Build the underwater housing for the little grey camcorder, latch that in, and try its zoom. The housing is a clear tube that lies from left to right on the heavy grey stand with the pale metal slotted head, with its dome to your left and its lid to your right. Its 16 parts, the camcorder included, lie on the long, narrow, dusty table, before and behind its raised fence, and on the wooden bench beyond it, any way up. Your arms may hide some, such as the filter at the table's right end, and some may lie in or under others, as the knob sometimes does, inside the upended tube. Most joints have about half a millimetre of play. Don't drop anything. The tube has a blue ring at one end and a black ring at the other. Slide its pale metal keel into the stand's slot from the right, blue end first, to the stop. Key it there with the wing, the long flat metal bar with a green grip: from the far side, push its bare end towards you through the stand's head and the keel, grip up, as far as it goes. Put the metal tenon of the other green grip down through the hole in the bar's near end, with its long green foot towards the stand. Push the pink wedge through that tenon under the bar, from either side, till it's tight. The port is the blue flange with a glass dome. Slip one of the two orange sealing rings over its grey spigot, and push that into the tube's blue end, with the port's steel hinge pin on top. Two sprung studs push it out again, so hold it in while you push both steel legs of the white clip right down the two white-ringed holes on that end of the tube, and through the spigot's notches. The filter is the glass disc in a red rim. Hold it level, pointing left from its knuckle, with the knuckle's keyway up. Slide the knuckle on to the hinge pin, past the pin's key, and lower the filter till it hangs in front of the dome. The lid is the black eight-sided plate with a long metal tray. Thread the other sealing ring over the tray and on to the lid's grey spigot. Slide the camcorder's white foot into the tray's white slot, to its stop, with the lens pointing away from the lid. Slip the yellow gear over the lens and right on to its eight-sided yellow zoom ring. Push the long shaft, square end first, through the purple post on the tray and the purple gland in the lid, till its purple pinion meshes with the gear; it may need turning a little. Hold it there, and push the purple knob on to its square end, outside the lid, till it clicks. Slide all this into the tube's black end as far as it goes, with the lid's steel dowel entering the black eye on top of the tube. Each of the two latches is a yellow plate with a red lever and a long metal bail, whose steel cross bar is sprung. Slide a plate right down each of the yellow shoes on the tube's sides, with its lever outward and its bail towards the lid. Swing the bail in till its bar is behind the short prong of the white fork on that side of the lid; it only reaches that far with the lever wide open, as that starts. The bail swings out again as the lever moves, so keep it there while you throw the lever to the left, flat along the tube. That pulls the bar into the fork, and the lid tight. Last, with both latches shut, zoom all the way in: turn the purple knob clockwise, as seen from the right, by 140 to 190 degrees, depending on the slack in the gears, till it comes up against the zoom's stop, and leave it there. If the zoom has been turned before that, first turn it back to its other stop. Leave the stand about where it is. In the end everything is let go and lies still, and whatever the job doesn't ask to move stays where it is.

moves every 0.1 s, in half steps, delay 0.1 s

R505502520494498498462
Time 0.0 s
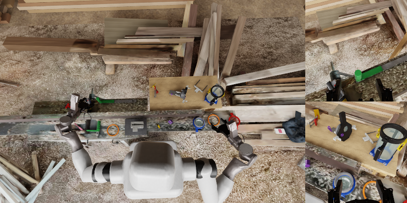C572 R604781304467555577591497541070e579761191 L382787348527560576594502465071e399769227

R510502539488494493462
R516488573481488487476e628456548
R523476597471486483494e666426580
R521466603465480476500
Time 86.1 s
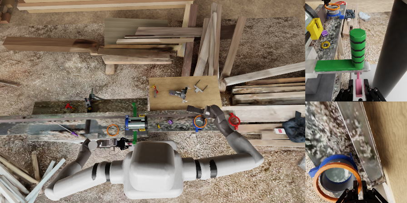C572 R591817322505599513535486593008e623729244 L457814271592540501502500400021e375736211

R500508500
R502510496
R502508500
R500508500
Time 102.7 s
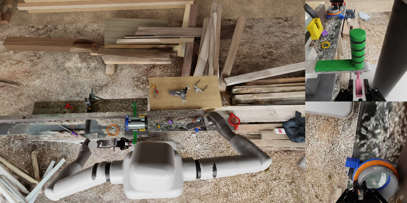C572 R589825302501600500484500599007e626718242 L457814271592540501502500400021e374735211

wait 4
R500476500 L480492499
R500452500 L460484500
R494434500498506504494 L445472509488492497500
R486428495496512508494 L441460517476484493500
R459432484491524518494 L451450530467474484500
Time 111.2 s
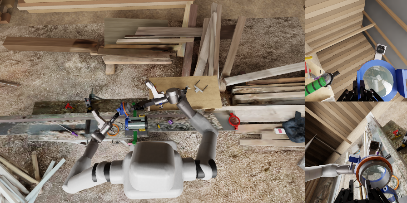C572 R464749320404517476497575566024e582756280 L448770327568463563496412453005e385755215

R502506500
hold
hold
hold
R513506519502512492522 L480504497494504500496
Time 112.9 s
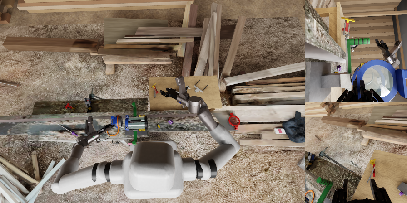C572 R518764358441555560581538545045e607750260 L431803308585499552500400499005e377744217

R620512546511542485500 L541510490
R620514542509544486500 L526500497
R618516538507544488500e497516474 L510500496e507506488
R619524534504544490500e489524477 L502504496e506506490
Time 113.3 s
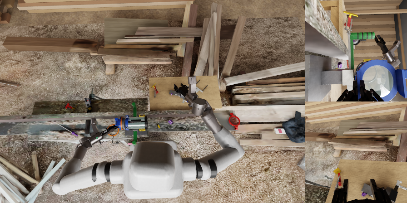C572 R544766368470554578595525519045e611749254 L436805306586500551500400500005e378745216

R617534530502546494500 L502502498
R615550524498548494500
R613558517496550496500
R598578509492550496500 L502502498
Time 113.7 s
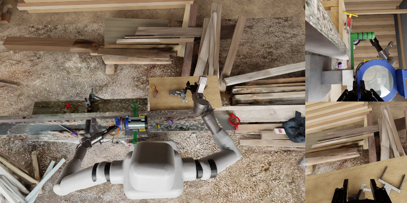C572 R570774374503554584597519485045e607754251 L436805306586500551500400500005e379746215

R586594502488550495500e441554511 L502502498
R550610494484546497500e423560520
R525616487480544499500
R489606485478534497500
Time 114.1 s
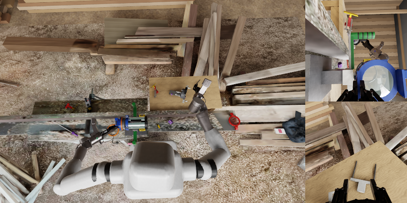C572 R587793373535560572586511449045e596763254 L436805306586500551500400500005e379746215

R471590487480528495500
R464564492486518497500e419532524
R466542494490510500500e429526513
R480522495494506502500
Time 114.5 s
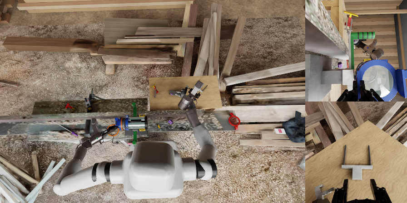C572 R583809371549566557575500434045e582769260 L436805306586500551500400500005e379746215

R492510498
R500498502
R498498502
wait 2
R510510510502500500500
R521520521
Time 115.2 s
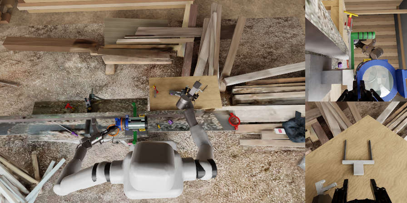C572 R582812371549568555574500433045e578771261 L436805306586500551500400500005e379746215

R529530525
R531532530e485500513
R523524521e482502509
R509518512
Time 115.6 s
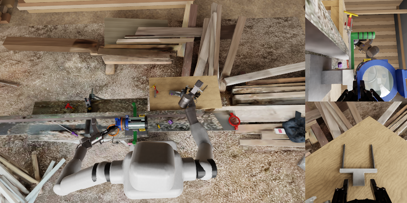C572 R587818376550567555575499433045e577770263 L436805306586500551500400500005e379746215

R504506508502500502460
R502500504502500500460
R500500500502500500469
R500500500500500500476
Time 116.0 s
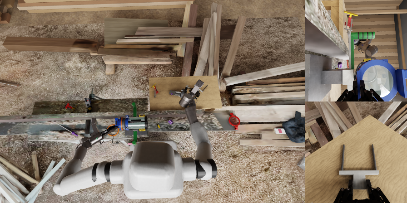C572 R588819377550567555574500433026e576770263 L436805306586500551500400500005e379746215

R500500500500500500476
R500498500500500500476
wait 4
R500474502
R500450502
R508434496506500490490
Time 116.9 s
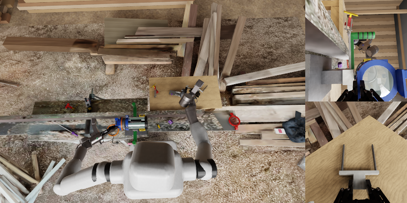C572 R588817376550567555575499433026e576770263 L436805306586500551500400500005e379746215

R517432487511498481490e501512474
R518444467516490461490e511520442
R516456453523486447490
R495458448525478443490
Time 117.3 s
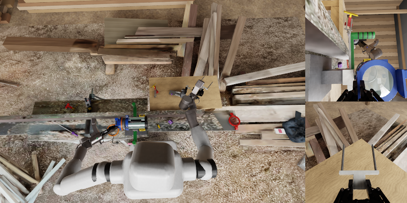C572 R592801373561548563575490435026e579772256 L436805306586500551500400500005e379746215

R480446449527472443490
R456436454530466449490e536498422
R444434455530464451490e530496425
R430438453530462457490
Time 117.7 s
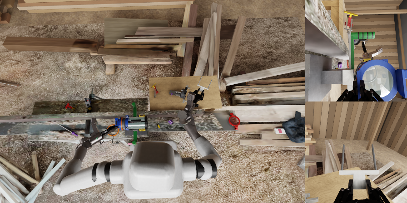C572 R587786364557505582580472447026e589771242 L436805306586500551500400500005e379746215

R418434456532458458490
R406434455532454459490e538476462
R404438453532454461490e530478467
R404446449530454465490
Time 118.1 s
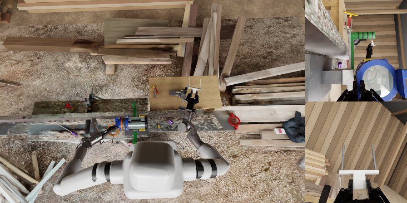C572 R568770355524468592583458464026e597766234 L436805306586500551500400500005e379746215

R400450451530452463490
R396456451530450463490
R400462453530450463490e520482505
R404470455530452461490e514486509
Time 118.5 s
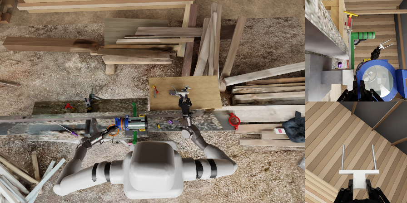C572 R546759344479446582580442482026e604760234 L436805306586500551500400500005e379746215

R412478456528454461490
R410484462530454457490
R412486466532456458490
R413490474532460458490
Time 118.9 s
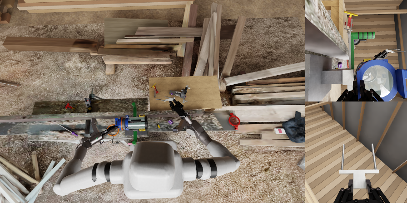C572 R525754334438444554563423493026e606757240 L436805306586500551500400500005e379746215

R413490480534460456490
R410486488538462456490e481502565
R408480494540466456490e470504573
R404470497544470458490
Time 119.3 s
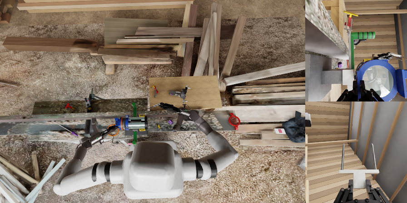C572 R505754328410461518537408487026e604756253 L436805306586500551500400500005e379746215

R400466497548470460490
R396462493550472460490
R396460489552472460490
R399456479554474463490
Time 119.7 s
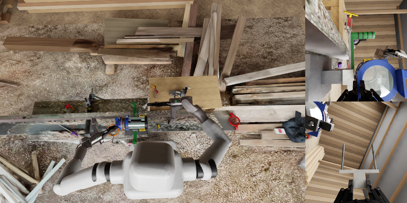C572 R485751326401491489512409460026e597753270 L436805306586500551500400500005e379746215

R401458473556476465490
R408464463556476465490
R414470460558476467490e454424582
R424482454560476467490e458414574
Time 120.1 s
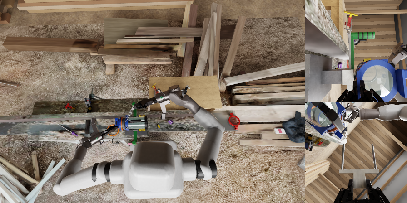C572 R465745320406526476499430429026e586744287 L436805306586500551500400500005e379746215

R434496453562480465490
R448506449560480465490
R458516448558480465490e456416544
R478530457558482467490e466412536
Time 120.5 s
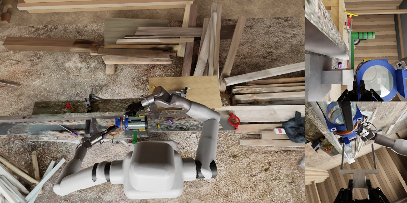C572 R453747311421558483496467406026e577730298 L436805306586500551500400500005e379746215

R496542464560484465490
R501544478537490476490
R497538484514492491490e496468506
R502526498e506474502
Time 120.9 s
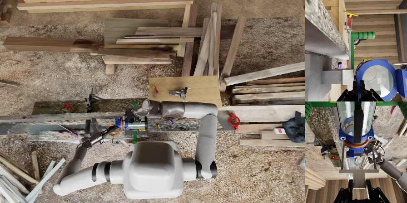C572 R452755305434575497502498400026e572719303 L436805306586500551500400500005e379746215

R506510504
hold
hold
hold
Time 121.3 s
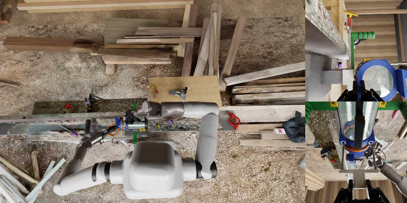C572 R452757305435576498502499400026e572716303 L436805306586500551500400500005e379746215

L506500500
L512500501500502500496
L512498503500504498496
L512498503
L510498502
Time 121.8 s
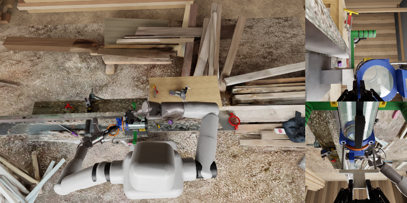C572 R452757305435576498502500400026e572716304 L438805306587500549500400501005e379746215

L512500503
L514500503
L514498501
L512498501
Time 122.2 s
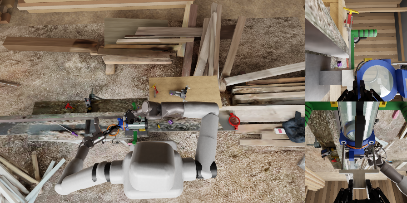C572 R452757305435576498502500400026e572716304 L441805306587500549500400501005e380747215

L512498501
L510498500
L508498500
L506498500
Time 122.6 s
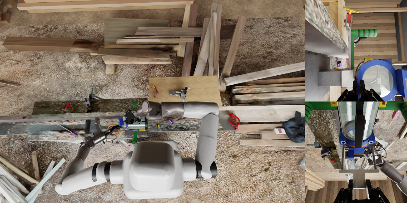C572 R452757305435576498502500400026e572716304 L442805306587500549500400501005e380748215

L506498500
L506498500
L506498500
L506498500
L506498500
L506498500
L506498500
L508498500
L508498500
L508498500
L508498500
L508498500
L508498500
L508498500
L508498500
L508498500
L506498500
L502498500
L500498498
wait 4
L504498500
L510498500
L508500500
L508498498
L508498498
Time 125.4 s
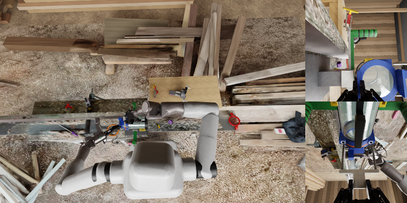C572 R452757305435576498502500400026e572716304 L442805306587500550499400501005e380748215

L508498498
L508498498
L508498498
L508498498
L508498498
L508498498
L508498498
L504498498
L500498498
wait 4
L504500500
L510500500
L508500500
L508500498
L508500498
L508500498
L508500498
L508500498
L508500498
L508500498
L508500498
L508500498
L504498500
L498498500
hold
hold
hold
